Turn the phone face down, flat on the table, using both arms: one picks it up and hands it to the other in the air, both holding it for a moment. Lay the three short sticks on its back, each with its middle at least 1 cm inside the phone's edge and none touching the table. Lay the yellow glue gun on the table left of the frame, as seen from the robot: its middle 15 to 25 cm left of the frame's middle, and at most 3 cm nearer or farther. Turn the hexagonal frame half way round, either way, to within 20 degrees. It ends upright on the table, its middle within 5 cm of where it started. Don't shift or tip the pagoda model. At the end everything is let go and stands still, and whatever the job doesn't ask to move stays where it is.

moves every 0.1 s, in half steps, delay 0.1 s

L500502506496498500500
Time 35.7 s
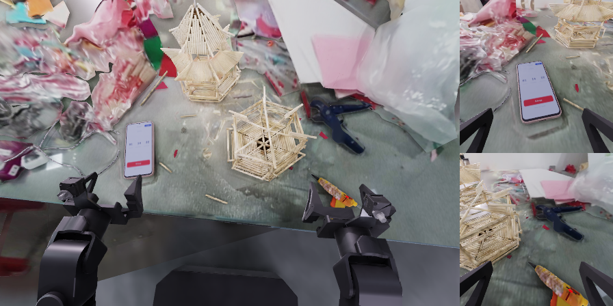C568 R553610274507536593600500493099e554623157 L435615283506540591600502493099e417623168

R504502498 L501504512492498499500
R504502498 L503504532482494499500
L504510544472490498500
L513510559467490495500
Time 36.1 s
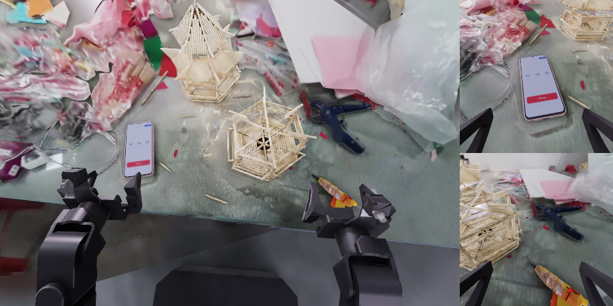C568 R553610274507536593600500493099e554623157 L434617286502551586600502497099e418623174

L513516563461488495500
L511518561464488497500
L515516557466492497500
L513520541470494498500
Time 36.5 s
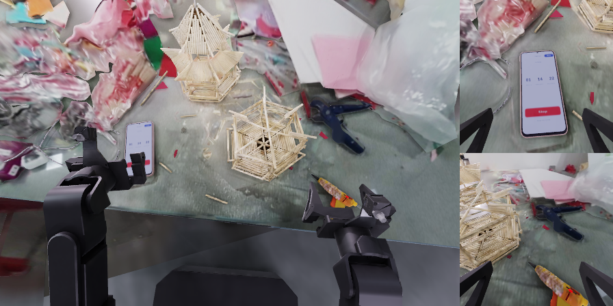C568 R553610274507536593600500493099e554623157 L434619297496572570600500506099e423621194

L511514537478494498500
L510514523484498497500
L509512515490500499500
L505508508
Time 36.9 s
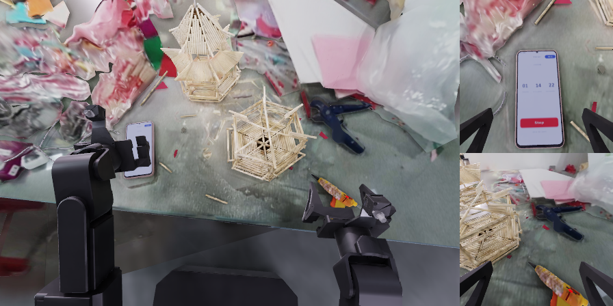C568 R553610274507536593600500493099e554623157 L435620303494581559600500510099e426618205

L504506504
L504502504
L504502504
L504502502
L504502502
L504500502
L504500502
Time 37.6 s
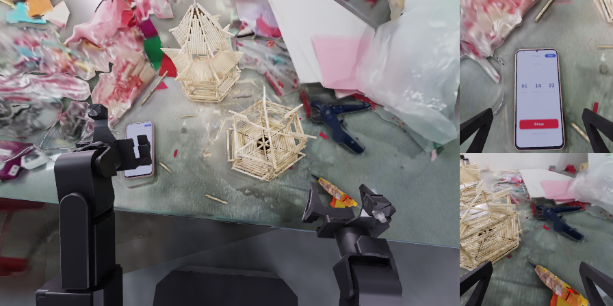C568 R553610274507536593600500493099e554623157 L435621303494582557600500510099e426617206

hold
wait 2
L501508508
L501516514
L500530526
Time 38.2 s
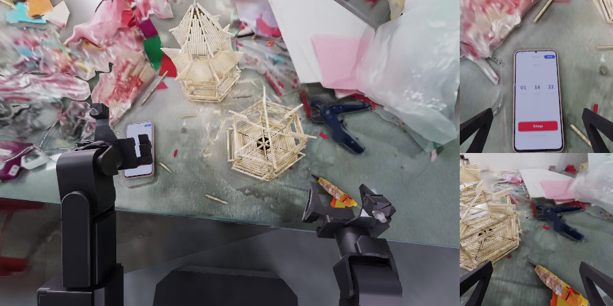C568 R553610274507536593600500493099e554623157 L435622304494582558600500510099e426617206

L499540534
L499546534
L496548530
L497542518
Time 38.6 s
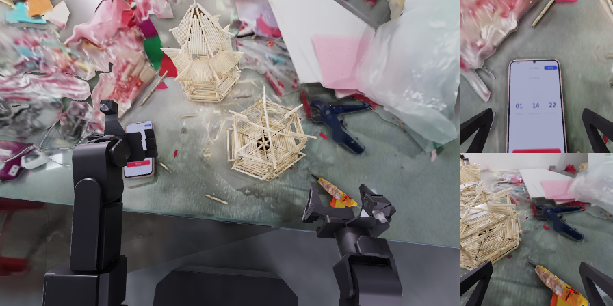C568 R553610274507536593600500493099e554623157 L435629311494581558600501509099e426616209

L497538508
L496528502
L496522498e486500499
L496512498e486500499
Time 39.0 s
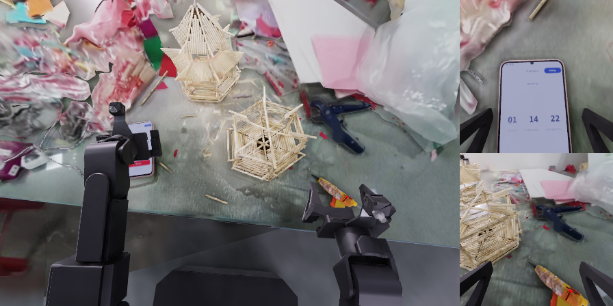C568 R553610274507536593600500493099e554623157 L436635314494582557600500510099e426615211

L492508499
L488506497
L488504497
L490504497500500502460
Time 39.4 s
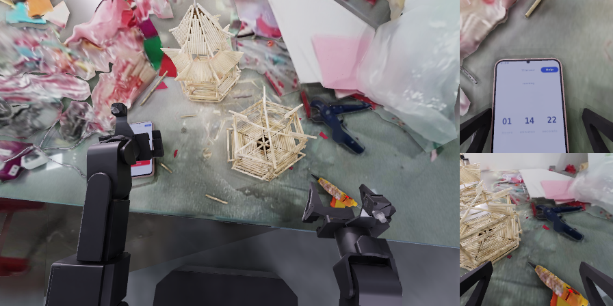C568 R553610274507536593600500493099e554623157 L437636314495582557600500509099e426615211

L490504497500500502460
L494502496500500500460
L498502498500500500460
L498502498500500500460
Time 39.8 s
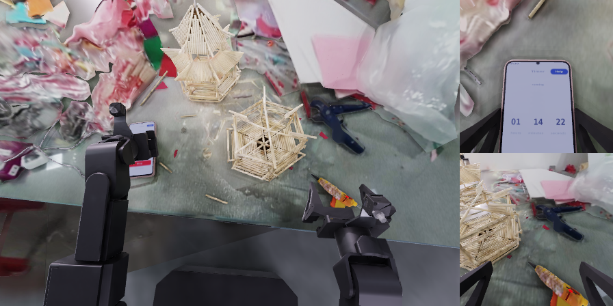C568 R553610274507536593600500493099e554623157 L436635314495582557600500509079e425615211

L498502498500500500460
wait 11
R492494501498498506500 L500486498
R484490499497496512500 L500472498
R468474501494492523500 L506452502502498494490
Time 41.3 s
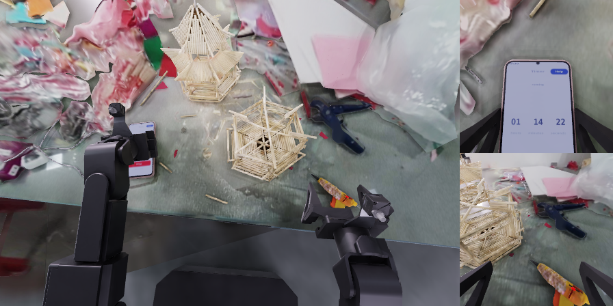C568 R552611274505538592600503494099e554623158 L435635313495582556600500509079e425615211

R452456502493488535500 L515432507507498485490
R443432509497486540500 L537414509515498467490
R440430507496486545500 L547406508518494454490
R442434507494486545500 L558406503518494448490
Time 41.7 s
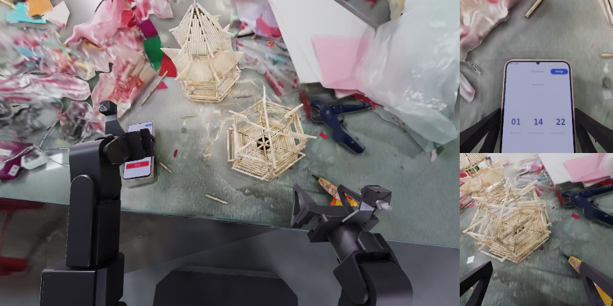C568 R541606273483546587596529503099e550624163 L438628311507582556598484511079e426615210

R442438507494486545500 L562408503518494444490e534502503
R446442508492486547500 L552408502518492446490e528500502
R446446508492486547500e494494551 L548412500518494452490
R449448510492486545500e508492548 L554414496516494447490
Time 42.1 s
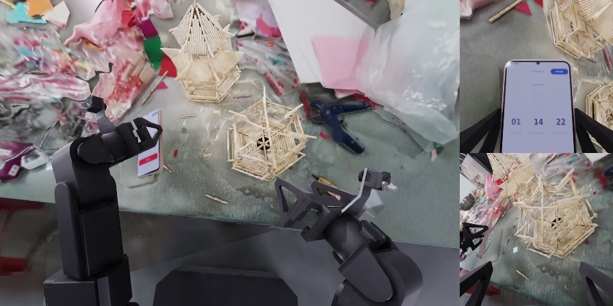C568 R528597273457544579578562508099e543624173 L450615310535570563584447512079e433616209

R446456506491480539500 L562416493516494445490e542502495
R451456510491484543500 L556416495516492447490e530500496
R449462512488484547500e487494537 L544420492514494455490
R436466521486484549500e487492541 L554414492516496449490
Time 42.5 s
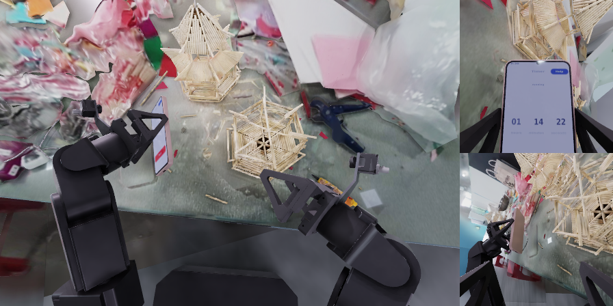C568 R516588273434531568551586511099e541623181 L460603308555547569557418511079e440617207

R465486519493492519500e496494528 L540436497511496467490e526498498
R447478518494488525500 L534440497512496469490e514500497
R457484512494492521500e476494522 L510458499511498485490e492502499
R475486512499496510500e489496517 L506470500505498494490e490500503
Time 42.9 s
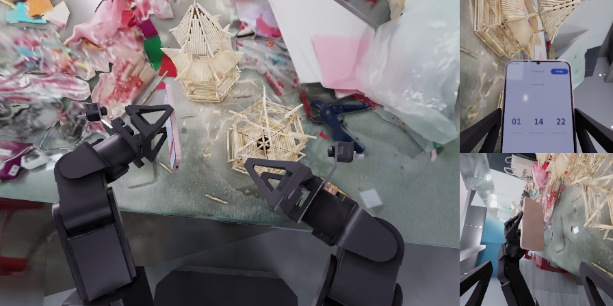C568 R507584276423519561530595507099e538622185 L468594306563528573533406507079e446618205

R469490517493492517500 L526454496508498477490
R475492516493494515500e491494519 L522454498511498481490e504500500
R454486526492490525500e478492526 L532444495510496471490e522498496
R467490515495492518500e487494517 L522456496509500483490e504500502
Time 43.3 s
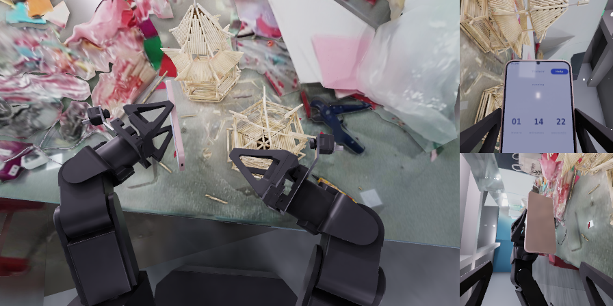C568 R501582278418512557518598505099e534621189 L471590306565517574519402506079e447618203

R468500523493494515500 L520454496509498483490
R477498514497496510500e493496513 L518462499509500487490e500500502
R472494520495494516500e493494517 L526456496508500479490e506500500
R475496514495492512500 L518462495507498485490
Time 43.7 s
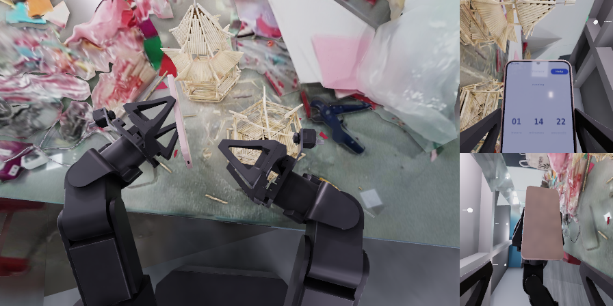C568 R496581280415503553506600503099e532620190 L475586305565507575506400504079e448618202

R481502518495494508500 L514464497507498489490
R487498509498496506500e513498509 L514466499507500493490e496498506
R491496507e515498507 L510470499508500495490e491498507
R496502502 L502478500506500502490
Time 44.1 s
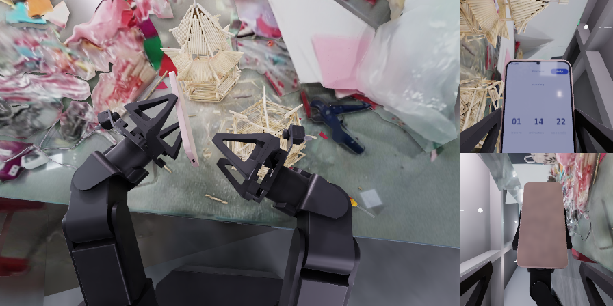C568 R493580282414498550498600500099e532620192 L477583304565502576500400503078e448619201

R502502506 L500480500
R500502506 L502474502
R500502506 L502476502
R500500504 L500480502
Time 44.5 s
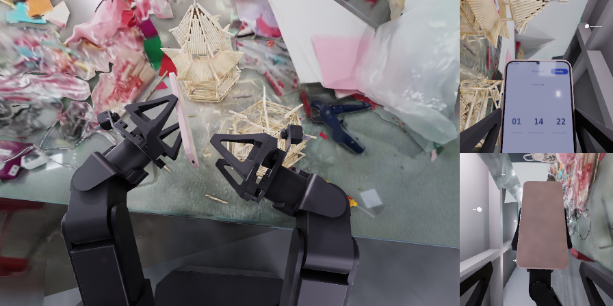C568 R493581282413499550499600500099e533620192 L477583304565502576500400502078e446619201

L500484502
L502486502
L502488502
L502492502
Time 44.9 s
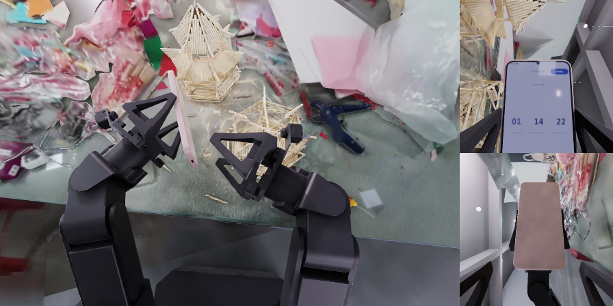C568 R493580282413499550499600500099e533620192 L477582304565501576500400501078e447619201

L502496502
hold
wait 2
R491500507
R481500514
